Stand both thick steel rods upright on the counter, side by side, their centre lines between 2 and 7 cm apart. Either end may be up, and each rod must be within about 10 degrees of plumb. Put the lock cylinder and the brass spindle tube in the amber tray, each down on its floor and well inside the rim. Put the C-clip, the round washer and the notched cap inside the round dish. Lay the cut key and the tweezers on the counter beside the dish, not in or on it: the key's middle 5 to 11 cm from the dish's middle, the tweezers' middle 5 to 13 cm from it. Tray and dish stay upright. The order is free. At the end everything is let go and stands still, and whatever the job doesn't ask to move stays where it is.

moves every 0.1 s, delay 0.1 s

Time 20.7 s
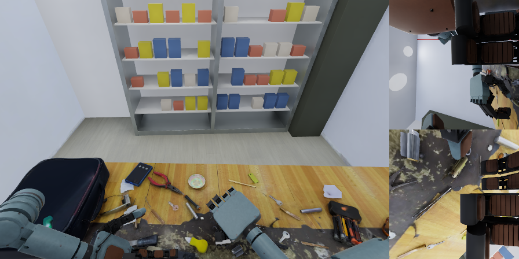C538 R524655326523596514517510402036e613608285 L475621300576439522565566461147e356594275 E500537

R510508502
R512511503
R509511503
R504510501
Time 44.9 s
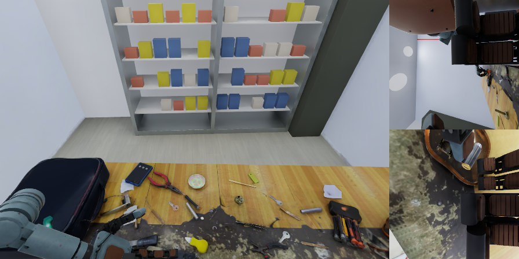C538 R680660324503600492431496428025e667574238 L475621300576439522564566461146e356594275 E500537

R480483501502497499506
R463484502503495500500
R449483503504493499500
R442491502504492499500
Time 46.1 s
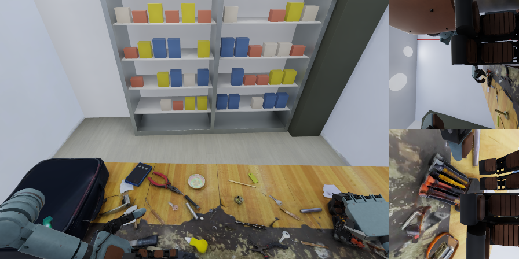C538 R613652327512598514458517411030e659593246 L475621300576439522564566461146e356594275 E500537

R439500503504491500500
R438500502504492499500
R435500502505491499500
R435500502505491500500
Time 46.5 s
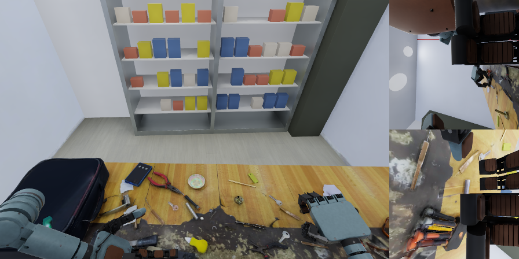C538 R586652328511597522471524407030e648606252 L475621300576439522565566461146e356594275 E500537

R439500503504492500500
R440502503504491499493
R440505502505491499493
R450509502504493499500
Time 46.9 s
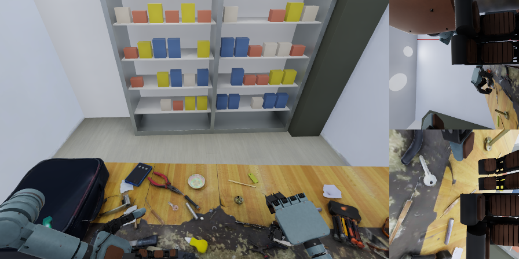C538 R560653329510595530483531406022e635615259 L475621300576439522565566461146e356594275 E500537

R461512501503495499500e469511514
R475509501502497500500
R484505501501498500500
R493503500
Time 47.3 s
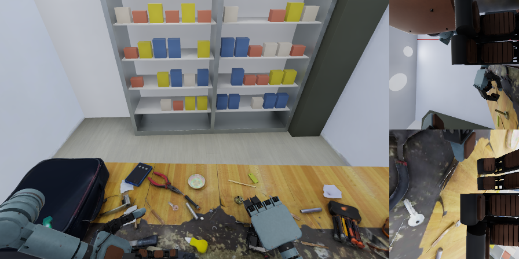C538 R548657329509594533489534407023e625619263 L475621300576439522565566461146e356594275 E500537

R498501500
hold
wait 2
R502502500
R505505500
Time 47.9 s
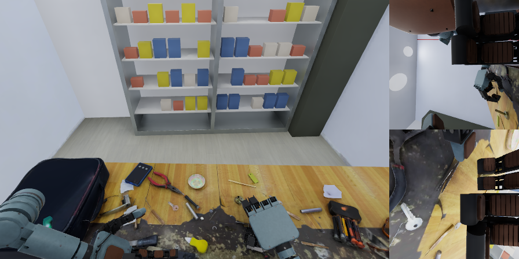C538 R548658329509594533489534407023e624619263 L475621300576439522565566461146e356594275 E500537

R509508500
R512511501
R509511501
R505510500
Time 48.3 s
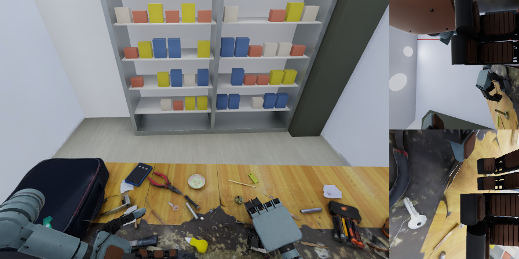C538 R552662330509594533489534407023e625619262 L475621300576439522565566461146e356594275 E500537

R502507500
R501505500
hold
hold
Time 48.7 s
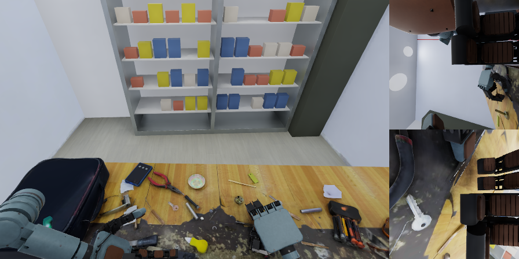C538 R553664330509594533489534407023e625620262 L475621300576439522565566461146e356594275 E500537

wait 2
R499501500
R499502500
R500502500
R500502500
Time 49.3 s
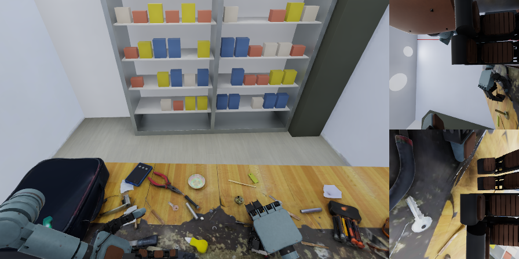C538 R552664330509594533489534407023e624620262 L475621300576439522565566461146e356594275 E500537

R500502500
R500503500
R500500500
R500500500
